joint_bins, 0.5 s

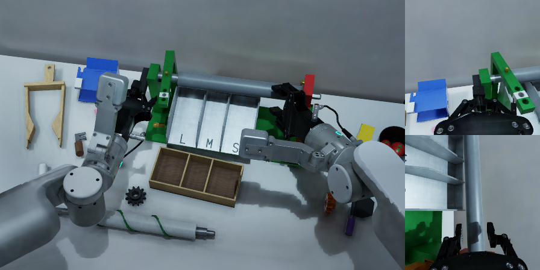R joints 72 30 -85 -65 2 5 15, 693 -62 142, 74 50 -45, 50 3 87, 37. L joints -69 41 94 -81 -84 -11 34, 682 196 144, 97 -9 -21, -9 -100 1, 0. Camera 103 -15 1043, 48 8 -87, 15 -99 0

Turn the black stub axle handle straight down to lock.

128 128 128 128 128 128 128 133 127 123 128 139 123 136 120 0
